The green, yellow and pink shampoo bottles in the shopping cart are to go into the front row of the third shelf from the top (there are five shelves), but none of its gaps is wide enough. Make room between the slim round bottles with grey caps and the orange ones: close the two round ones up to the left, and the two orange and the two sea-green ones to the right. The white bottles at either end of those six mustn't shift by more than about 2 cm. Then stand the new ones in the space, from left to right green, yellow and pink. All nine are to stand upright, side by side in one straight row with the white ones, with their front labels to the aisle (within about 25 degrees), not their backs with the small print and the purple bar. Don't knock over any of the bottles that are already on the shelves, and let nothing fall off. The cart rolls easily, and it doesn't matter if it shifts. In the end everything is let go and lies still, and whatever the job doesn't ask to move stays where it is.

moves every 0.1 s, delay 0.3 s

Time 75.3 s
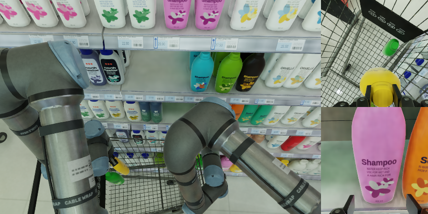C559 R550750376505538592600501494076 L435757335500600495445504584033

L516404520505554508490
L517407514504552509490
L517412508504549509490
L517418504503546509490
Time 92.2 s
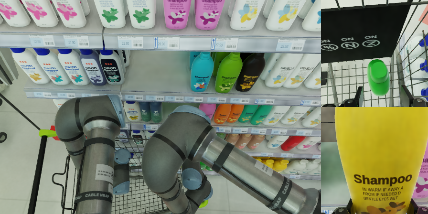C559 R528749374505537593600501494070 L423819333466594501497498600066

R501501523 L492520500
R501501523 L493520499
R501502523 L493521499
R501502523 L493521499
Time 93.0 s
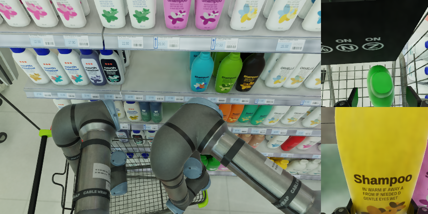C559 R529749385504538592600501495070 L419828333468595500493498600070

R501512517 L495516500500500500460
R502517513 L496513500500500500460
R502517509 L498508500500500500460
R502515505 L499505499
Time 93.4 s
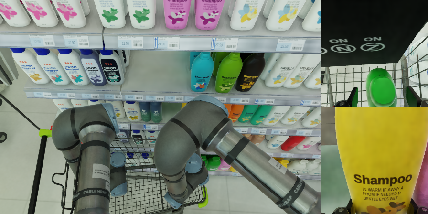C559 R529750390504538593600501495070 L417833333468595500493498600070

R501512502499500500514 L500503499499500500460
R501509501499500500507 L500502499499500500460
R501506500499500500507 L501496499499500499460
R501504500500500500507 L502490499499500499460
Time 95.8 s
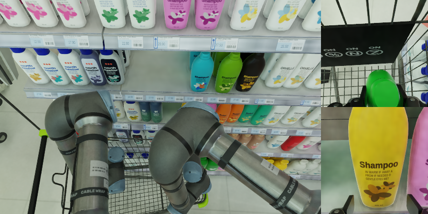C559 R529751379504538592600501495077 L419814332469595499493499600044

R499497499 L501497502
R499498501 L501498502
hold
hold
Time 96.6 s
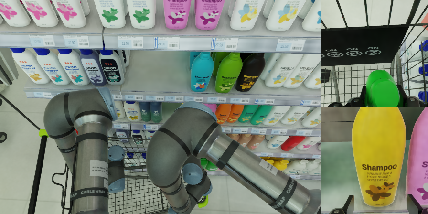C559 R529749378504538592600502495077 L420812333469595499493498600044

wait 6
L500498500
L503492503499497499490
L508483507499493498490
L513471511497488497490
L520458514496483496490
L526444513494479495490
L532431510493475495490
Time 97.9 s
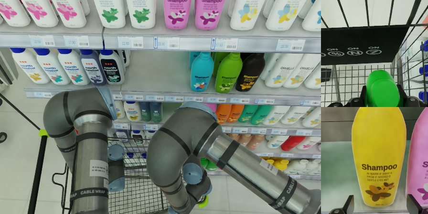C559 R529750378504538592600501495077 L421809334470595496488500599044

L537419504491472496490
L540409495490469497490
L543401486488467499490
L544395476487466501490
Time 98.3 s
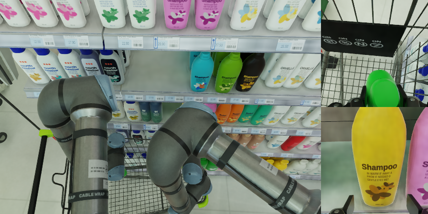C559 R529750378504538592600501495077 L428794337476596486469506595044

L544393466487466502490
L542394458486468504490
L539398453487470506490
L535406451487473507490
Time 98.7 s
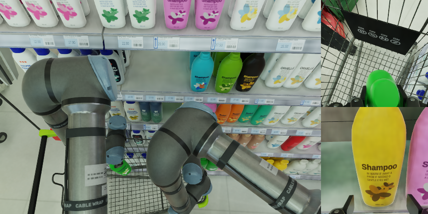C559 R529750378504538592600501495077 L437774333481594472447515584044

L530417453489476507490
L524432459491481506490
L517450468493486505490
L511467479496491503490
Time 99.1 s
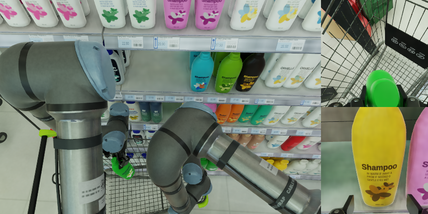C559 R529750378504538592600501495077 L446750323486589457428520566044

L507481487497495502490
L504490493499497501490
L502494497
L501497498
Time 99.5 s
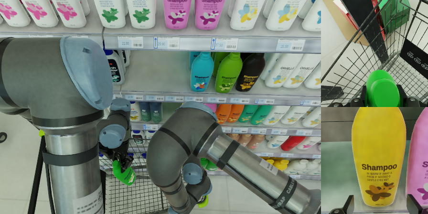C559 R529750378504538592600501495077 L450739315487586451420520557044

L501498499
hold
hold
hold
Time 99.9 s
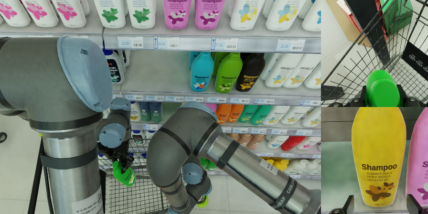C559 R529749378504538592600501495077 L450738315488586451419520556044

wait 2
R491504495499497500500
R467514480497487499500
R433528456493473498500
R399542424491457496500
R412537431492461496500
R397542403491451495500
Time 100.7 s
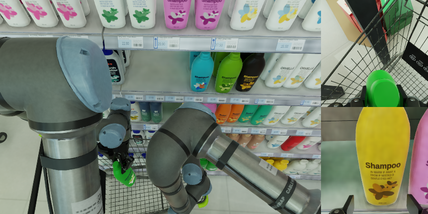C559 R521752374495540591600501505077 L450737315488586451419520555044

R424531423494463496500
R414534395494453496500
R437525417496464497500
R431527390495455497500
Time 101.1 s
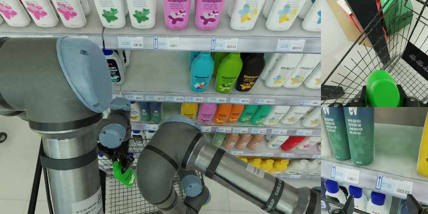C559 R500761357468546583593499536077 L450737315488586451419520556044

R435526374496450497500
R450521395497459498500
R459518395497460498500
R472513416498469499500
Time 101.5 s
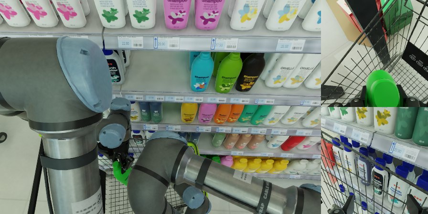C559 R483767334444551565575499566077 L450738315488586451419520556044

R483508440499478499500
R491505461499486500500
R496503478500493500500
R499502489500496500500
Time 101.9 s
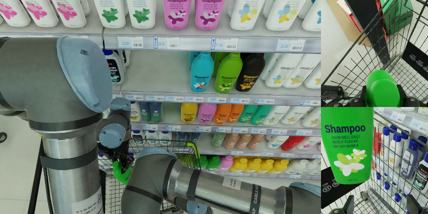C559 R473771310427553544551500586077 L450738315488586451419520556044

R500501495
R501501497
hold
hold
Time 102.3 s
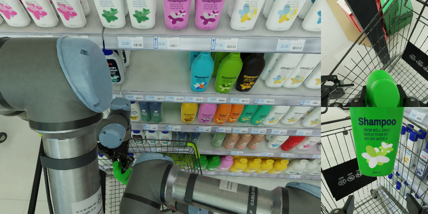C559 R472772305424553539546500589077 L450738315488586451419520556044

hold
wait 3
R495500503499501500511
R490499506499500499511
R485499508499500499511
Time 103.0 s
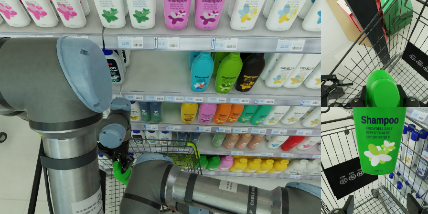C559 R472772305424553538545500589077 L450738315488586451419520556044

R481498510498500499511
R479498510
R478498511
R478498511498499499500
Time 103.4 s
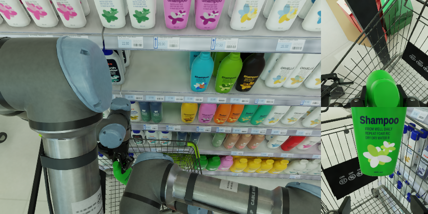C559 R470772306425554538545500589087 L450738315488586451419520556044

R478498511
R478498511
R478497511
R479494510
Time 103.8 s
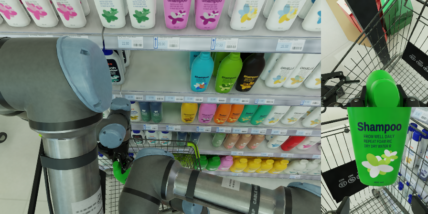C559 R465772308425555537545501589087 L450738315488586451419520556044

R480491510
R481488509
R482486509
R482486509
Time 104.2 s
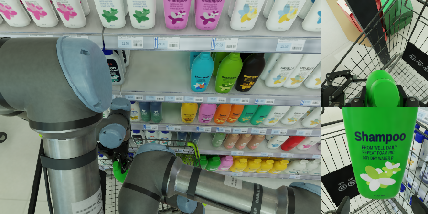C559 R460772311425556536544502590087 L450738315488586451419520556044

R482485509
R485488507500500500460
R489491506500500500460
R492494504500500500460
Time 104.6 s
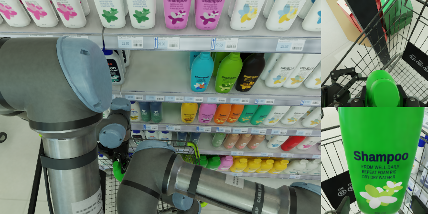C559 R456769313425556536544502590087 L450738315488586451419520556044

R495496503
R497497502500500500460
R498497502500500500460
R498497501500500501460 L501499500500500500524
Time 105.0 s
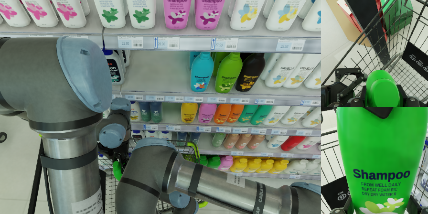C559 R454767314425556536544502590070 L450738315488586451419520556044

R498497501500500501460 L501499500499500500524
R498497501 L501494503499500500524
R498498501 L502490506499500500524
R498498501 L502485509500500500522
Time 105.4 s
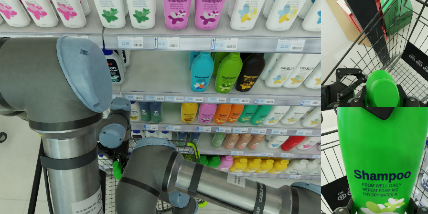C559 R454767314425556536544502590069 L450737315488586451419520556044

R498499501 L502483511501500500507
R499499500 L502486510
L502486510
L502487509
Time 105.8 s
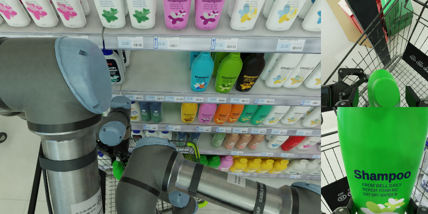C559 R454766314425555536544502590069 L451735316488586450419521555068

L502488509
L501488509
L501488508
L501489508
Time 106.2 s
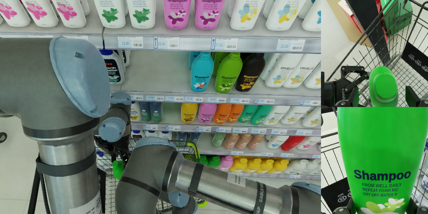C559 R453766314425555536544502590069 L451732318488586450419521555068

L501489507
L501490507
L501491507
L501492506
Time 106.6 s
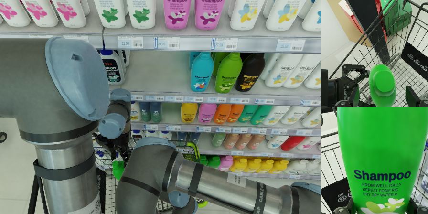C559 R453766314425555536544502590069 L452729319488586450419521555068

L501493506
L501494505
L501494505
L500495505
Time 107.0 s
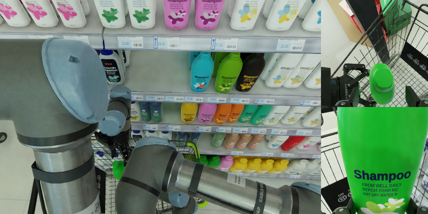C559 R453766314425555536544502590069 L452727320488586450419521555068

L500495504
L500496504
L500496504
L500496504
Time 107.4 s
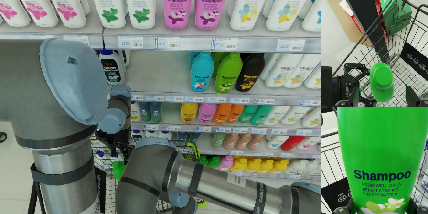C559 R453766314425555536544502590069 L452725321488586450419521555068

L500496504
L500497504
L501497504
L501497504
